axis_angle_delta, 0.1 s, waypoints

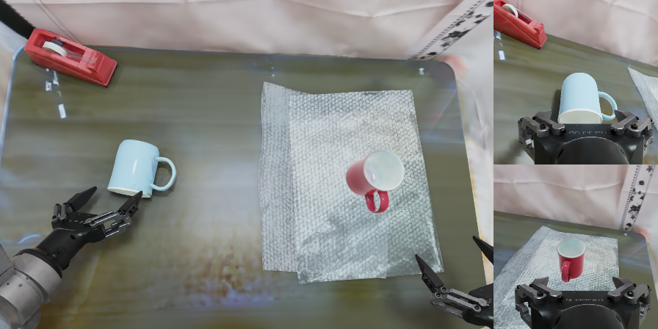R 300 -341 172, 78 21 -59, 27 -96 1, 102. L 398 203 77, 71 -37 -61, -13 -91 40, 101. Camera 308 24 699, 22 -8 -97, 0 -100 9

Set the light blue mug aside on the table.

left position: 3.1 -1.6 -3.1; rotation: 0.25 0.03 0.97 1.5; gripper: 10.1
